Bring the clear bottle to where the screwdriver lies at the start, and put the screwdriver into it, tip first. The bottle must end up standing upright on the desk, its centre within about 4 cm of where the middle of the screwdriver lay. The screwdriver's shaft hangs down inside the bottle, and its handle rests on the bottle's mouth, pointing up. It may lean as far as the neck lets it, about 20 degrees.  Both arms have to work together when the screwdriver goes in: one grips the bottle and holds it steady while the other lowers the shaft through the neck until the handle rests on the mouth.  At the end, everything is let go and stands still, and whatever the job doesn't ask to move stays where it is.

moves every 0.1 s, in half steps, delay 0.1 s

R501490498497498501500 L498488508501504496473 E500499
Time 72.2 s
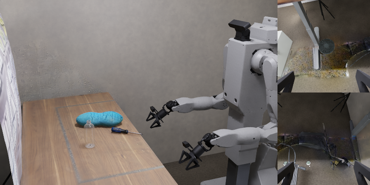C520 R513759782421560485471485594089e661730819 L558758641427561468472516595089e700730692 E500533

R496476499494496504500 L496480518502510492473
R495454496490490512500 L489452534507520485485
R496436494487484515500 L485428541508528482500
R497420497484480518500 L489412543505536483500
R494446504490488512500 L486428525503522484500
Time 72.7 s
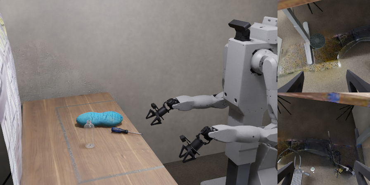C520 R513751780419553473463490592089e661730823 L556749649430569484488511599061e698728683 E500533

R497438503488488511500e497498528 L490422537505526472500e462306120
R498416493482482515500e494506532 L487408559508536461500e414248092
R497402489480476523500 L488380576512548449500e367184082
R492410498483480522500 L490374591510550442500e335162111
R491412495481480519500 L497378600507548437500e312144144
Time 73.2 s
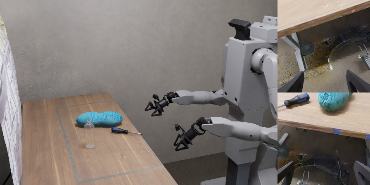C520 R512732778419536454449496586089e660727830 L547736661428569498504507600061e693719658 E500533

R484414484482480517500 L503406621506540435500e298160194
R477414480484482518500 L506430640502534434500e287190247
R464412474486486517500 L502450658500526435500e276220296
R457414471488488513500 L495464675497520436500e265248343
R454420466488488511500 L487478693494516439500e254272390
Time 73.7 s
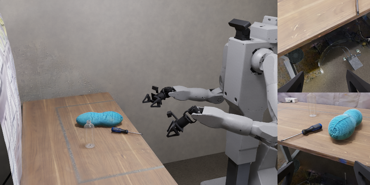C520 R508713773424519438436499577089e652725834 L538724679430570512519502598061e677706641 E500533

R452418466489488513500 L477490711492512441500e242296432
R453418462489488513500 L467498727489508444500e235314474
R455418464488490511500 L456504742487506450500e228332512
R459426470488490511500 L451506745484504453500e232344538
R463434471491492510500 L447506750484504459500e236354563
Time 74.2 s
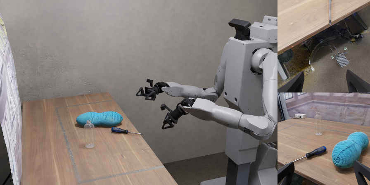C520 R497696765430507429429500571089e637723830 L533721699437576518524496597061e660696637 E500533

R473454479494494506500 L451508726482502463500e257358565
R481466486494496504500 L456506698481502469500e280362564
R491480495495498503500 L465504657479500474500e317378555
R497492497 L473504617480500479500e351396545
R501496498 L480502584482498484500e386416535
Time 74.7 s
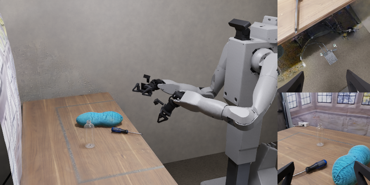C520 R492687762432501427427499568089e629721827 L527722723447582519526494596061e639685642 E500533

L485498554487498489500e419438524
L488496530491500495500e451464514
L491492510
L499504497
L506518494
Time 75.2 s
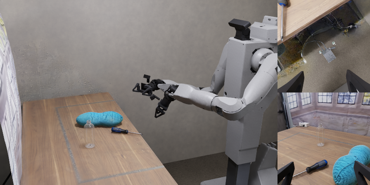C520 R493687761432501426426500568089e629721827 L524719733451586514525499597061e626675647 E500533

L506516495
L505512497
L503506499
L500504500
R500504500 L500504500
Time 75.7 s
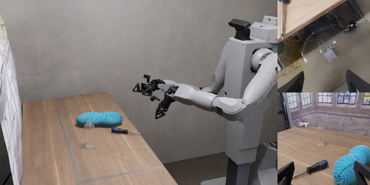C520 R493687761432501426426500568089e629721826 L525721732451586513525499597061e626675647 E500533

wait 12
B505500500
B510499500
B514499500
B518498500
B519498500
B520497500
B520497500
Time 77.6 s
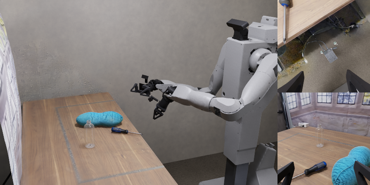C520 R489687760432501426426500568089e625721825 L521721731451586513525499597061e622675645 E500533

B520497500
B520497500
B519497500
B519497500
B519497500
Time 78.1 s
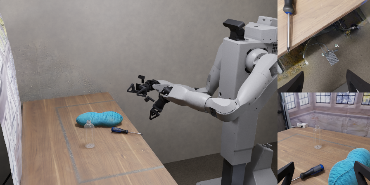C520 R482687759432501426426500568089e619721824 L515721730451586513525499597061e616675644 E500533

B519497500
B520497500
B520497500
B520497500
B520497500
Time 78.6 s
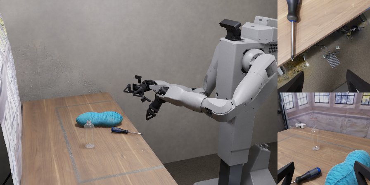C520 R477687757432501426426500568089e613721823 L509721728451586513525499597061e610675643 E500533

B520497500
B520497500
B519497500
B519497500
B519497500
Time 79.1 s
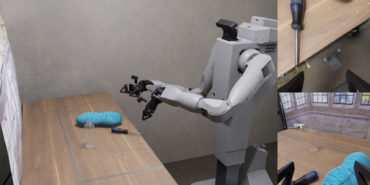C520 R470687756432501426426500568089e607721821 L503721727451586513525499597061e604675641 E500533

B519497500
B520497500
B520497500
B520497500
B520497500
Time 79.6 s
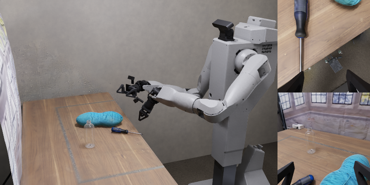C520 R464687755432501426426500568089e601721820 L497721725451586513525499597061e598675640 E500533

B520497500
B519497500
B519497500
B519497500
B520497500
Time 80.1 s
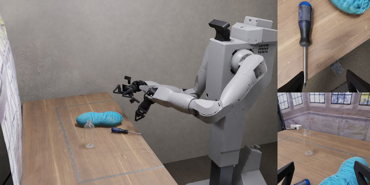C520 R458687753432501426426500568089e595721819 L491721724451586513525499597061e592675639 E500533

B520497500
B520497501
B520497500
B520497500
B520497500
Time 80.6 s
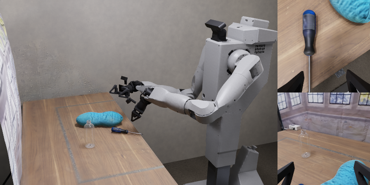C520 R452687752432501426426500568089e589721817 L485721723451586513525499597061e586675637 E500533

B519497500
B519496500
B519496500
B519497500
B520497500
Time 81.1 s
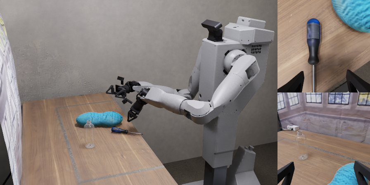C520 R446687751432501426426500568089e583721816 L479721722451586513525499597061e580675636 E500533

B520497500
B520497500
B520497500
B515497500
B510498500
